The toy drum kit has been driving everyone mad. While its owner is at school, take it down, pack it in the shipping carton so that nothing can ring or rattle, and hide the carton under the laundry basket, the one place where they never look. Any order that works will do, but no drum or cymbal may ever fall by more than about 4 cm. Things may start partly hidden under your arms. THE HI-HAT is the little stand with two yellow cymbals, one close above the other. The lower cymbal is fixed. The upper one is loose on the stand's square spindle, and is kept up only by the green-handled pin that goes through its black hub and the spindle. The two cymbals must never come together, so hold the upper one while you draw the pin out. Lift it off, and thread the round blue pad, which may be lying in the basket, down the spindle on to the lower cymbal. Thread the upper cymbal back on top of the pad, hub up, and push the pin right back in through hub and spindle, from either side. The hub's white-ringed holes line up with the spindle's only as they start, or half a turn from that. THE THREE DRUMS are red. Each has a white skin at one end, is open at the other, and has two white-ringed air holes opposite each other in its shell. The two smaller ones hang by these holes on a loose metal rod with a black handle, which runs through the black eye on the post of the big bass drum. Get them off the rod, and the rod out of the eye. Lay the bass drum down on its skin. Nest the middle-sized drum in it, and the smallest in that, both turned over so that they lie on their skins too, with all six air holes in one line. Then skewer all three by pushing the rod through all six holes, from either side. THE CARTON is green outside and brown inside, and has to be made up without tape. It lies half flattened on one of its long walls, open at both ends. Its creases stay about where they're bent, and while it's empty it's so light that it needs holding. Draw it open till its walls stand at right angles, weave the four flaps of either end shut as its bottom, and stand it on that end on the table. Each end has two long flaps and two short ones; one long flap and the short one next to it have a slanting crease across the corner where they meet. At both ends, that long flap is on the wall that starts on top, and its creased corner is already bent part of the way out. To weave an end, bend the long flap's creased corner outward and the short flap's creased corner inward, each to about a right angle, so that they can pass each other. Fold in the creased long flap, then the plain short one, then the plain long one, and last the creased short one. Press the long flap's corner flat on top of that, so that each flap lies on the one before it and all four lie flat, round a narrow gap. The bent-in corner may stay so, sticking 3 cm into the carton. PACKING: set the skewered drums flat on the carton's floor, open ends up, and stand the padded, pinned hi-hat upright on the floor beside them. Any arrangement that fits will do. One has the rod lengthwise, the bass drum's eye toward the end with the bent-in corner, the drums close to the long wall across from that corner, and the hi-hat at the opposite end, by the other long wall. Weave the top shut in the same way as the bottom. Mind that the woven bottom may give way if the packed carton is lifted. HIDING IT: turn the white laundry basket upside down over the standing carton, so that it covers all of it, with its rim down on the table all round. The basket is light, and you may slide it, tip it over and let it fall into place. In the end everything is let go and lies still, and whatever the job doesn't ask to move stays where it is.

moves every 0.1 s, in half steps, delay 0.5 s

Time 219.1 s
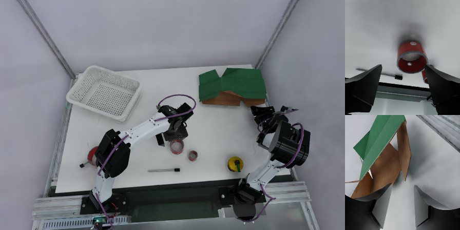C562 R613728380510526596561574473045 L501727334494598518595500533088

L521484482494510498500
L519484481494508496500
L519484481494508496500
L519484481494508496500
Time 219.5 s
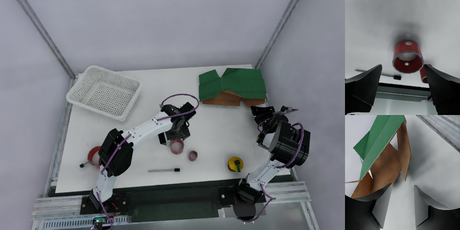C562 R613728380510526596561574473045 L503727334494598518596500528088

L519484481494508496500
L519484481494506496500
L519484481494506496500
L519484481494506496500
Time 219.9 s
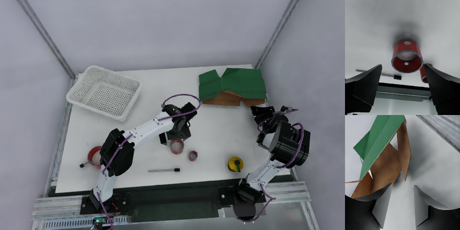C562 R613728380510526596561574473045 L504727334494598518596501526088

L519484481496506496500
L521484484496506496500
L519484483496506496500
L521484482494506496500
L521484482494506496500
L521484482494506496500
L521484482494506496500
L521484482494506496500
L519486483496506496500
L515490483494506496500
L513490485494504496500
L513490485494504496500
L513490485494504496500
L513490485494504496500
L513490485494504496500
